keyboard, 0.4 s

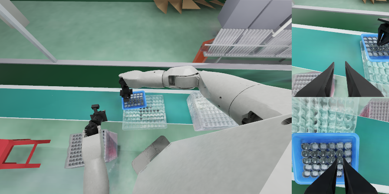R -161 812 379, 3 94 -33, -99 -2 -15, 14. L -337 757 253, -10 65 76, 99 0 13, 29. Base. Head -38 63. Camera 900, -1 89 45, 100 1 0

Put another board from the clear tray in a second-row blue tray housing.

R> d41 f2 s44 e2 l1 x1
